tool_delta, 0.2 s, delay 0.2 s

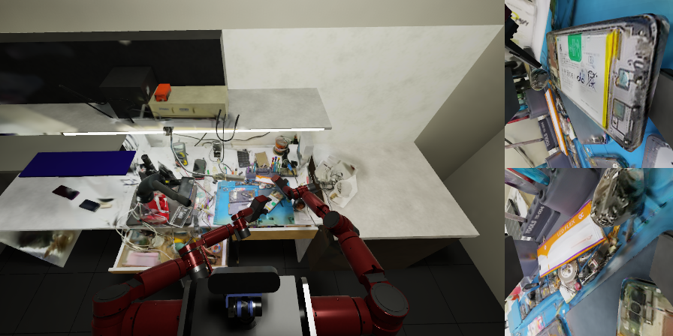R 147 1112 793, -21 67 71, 63 65 -43, 77. L 70 1132 652, 56 60 57, -42 80 -43, 78. Camera 1186, -1 77 64, 100 1 0

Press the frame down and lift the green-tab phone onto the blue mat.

R507515516500500501501 L500500500500500500499
